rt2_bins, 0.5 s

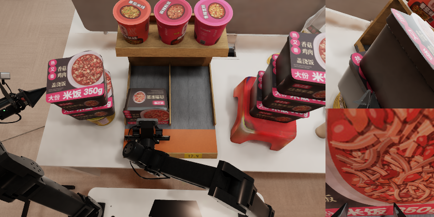R 332 116 69, 91 4 -41, 2 -100 -5, 44. L 373 452 266, 69 -66 -28, -39 -67 63, 0. Camera 60 46 873, 39 1 -92, 3 -100 0

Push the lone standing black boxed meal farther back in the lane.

0 128 129 128 128 128 129 127 128 128 128 128 128 128 255
